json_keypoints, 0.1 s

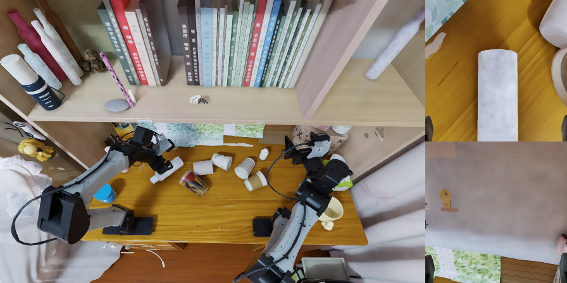R 250 -346 329, 98 19 0, 19 -98 2, 92. L 261 178 122, 32 -36 -87, -74 -68 1, 93. Camera -150 -37 911, 54 0 -84, 1 -100 1
{"right": {"points": [132.2, -368.2, 328.2, 239.7, -290.8, 327.5, 260.5, -401.1, 330.0]}, "left": {"points": [221.8, 221.1, 227.3, 219.2, 139.5, 122.7, 302.3, 216.1, 122.0]}}

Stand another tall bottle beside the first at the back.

{"right": {"points": [151.3, -329.0, 302.2, 253.0, -244.1, 299.3, 281.6, -352.7, 300.8]}, "left": {"points": [221.7, 221.2, 227.2, 219.4, 139.8, 122.7, 302.1, 215.8, 122.0]}}
